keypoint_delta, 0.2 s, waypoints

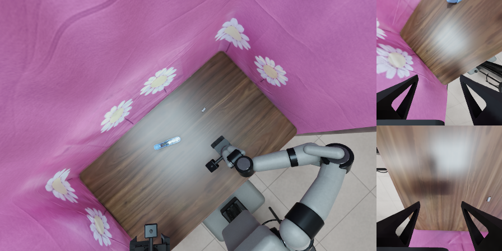R 172 1080 -42, 3 100 -1, -66 3 75, 89. L -142 884 -352, -21 95 22, 98 21 1, 89. Camera 1205, 0 100 7, 100 0 0

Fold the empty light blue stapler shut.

R493503503472501521518499471 L494506505468491502545510506
